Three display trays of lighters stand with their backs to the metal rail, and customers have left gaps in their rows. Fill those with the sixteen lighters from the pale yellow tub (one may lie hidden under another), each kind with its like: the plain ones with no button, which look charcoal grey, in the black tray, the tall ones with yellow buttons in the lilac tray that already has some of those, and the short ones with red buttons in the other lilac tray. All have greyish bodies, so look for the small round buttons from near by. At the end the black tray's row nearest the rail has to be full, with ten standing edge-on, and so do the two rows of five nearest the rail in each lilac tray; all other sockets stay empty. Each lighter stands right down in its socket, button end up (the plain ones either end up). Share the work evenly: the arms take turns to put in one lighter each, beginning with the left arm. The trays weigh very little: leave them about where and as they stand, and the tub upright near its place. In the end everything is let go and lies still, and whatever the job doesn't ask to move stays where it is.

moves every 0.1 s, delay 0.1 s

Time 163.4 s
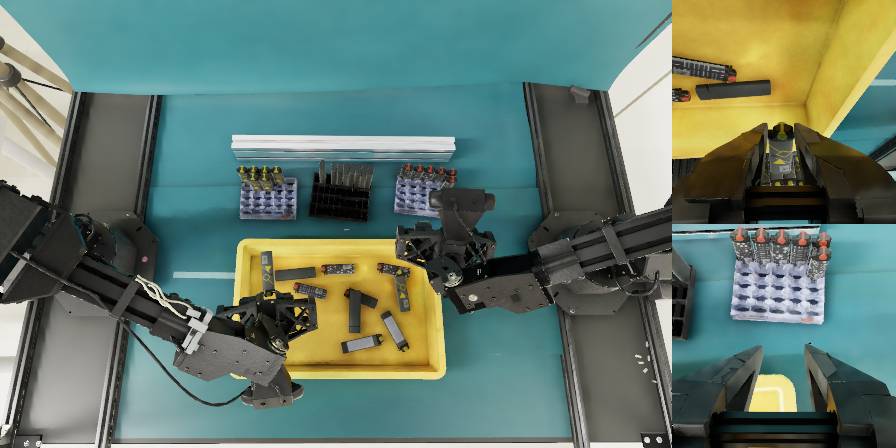C573 R547674306506573568600499492031 L473680274486588545401485498019

L502494495492556526490
L502494496492555526490
L502494496492555527490
L501495497492556527490
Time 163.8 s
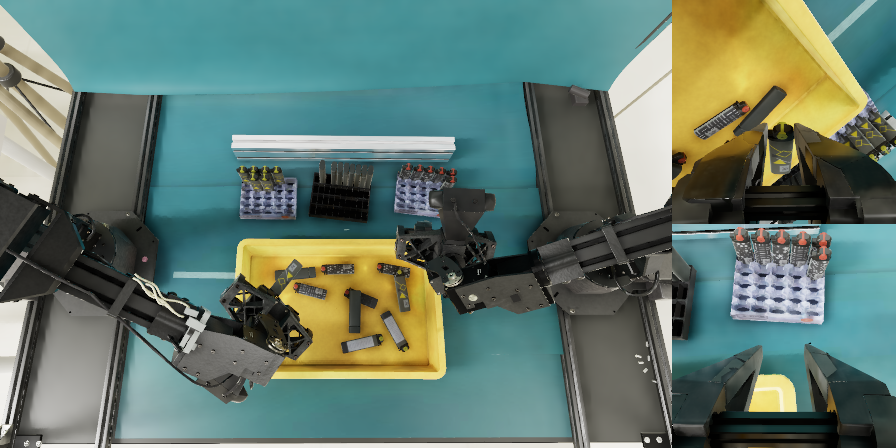C573 R547674306506574568600499492031 L473680273486588546444455570019

L502495497492556527490
L502495497492555527490
L502495498493555527490
L502495498493555527490
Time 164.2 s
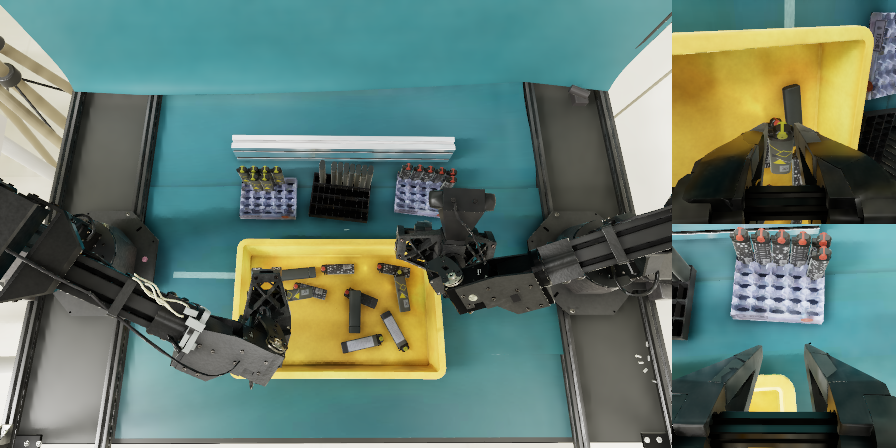C573 R547674306506574568600499492031 L473680273487588546522458588019

L502495499493555527490
L503495498492555527490
L503495499493555527490
L503496499493555527490
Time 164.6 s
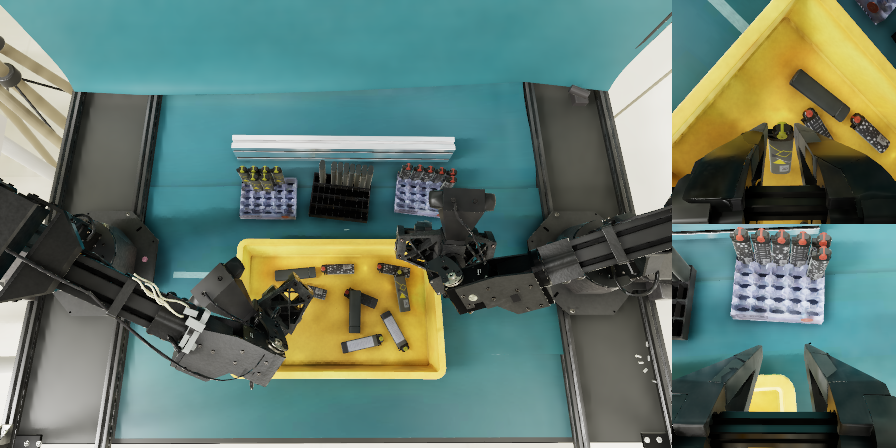C573 R547674306506574568600499492031 L472680273488588546580482557019

L504481514501538518490
L504465528509521508490
L506457542514513501490
L506457549515512499490
